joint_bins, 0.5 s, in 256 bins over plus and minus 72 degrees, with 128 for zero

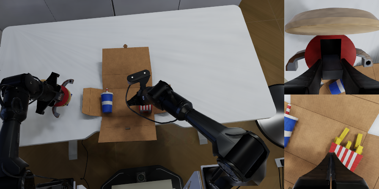R joints 40 97 -70 0 43 21, 310 -29 90, 31 24 -92, 35 -93 -12, 0. L joints 4 87 -70 -10 66 -59, 324 276 133, 23 -8 -97, 88 -41 24, 28. Camera 31 -22 854, 36 -2 -93, -7 -100 -1

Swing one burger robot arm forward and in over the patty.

129 124 136 125 115 118 0 120 126 127 116 120 128 0
